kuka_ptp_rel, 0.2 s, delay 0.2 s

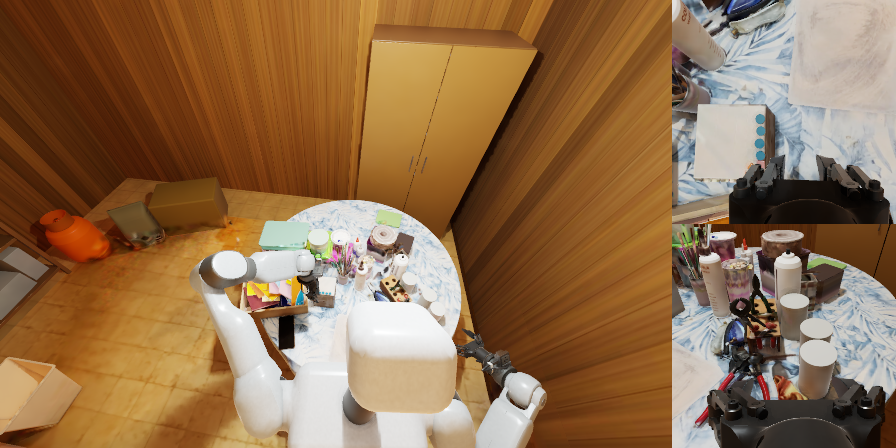R joints 83 -73 -86 117 4 -29 -79, 298 -452 208, 75 31 -59, 39 -92 2, 89. L joints -64 -62 119 -99 -65 20 39, 444 136 207, -2 -21 -98, -100 8 0, 37. Camera -83 59 1308, 67 0 -74, 2 -100 2

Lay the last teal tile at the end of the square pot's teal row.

END
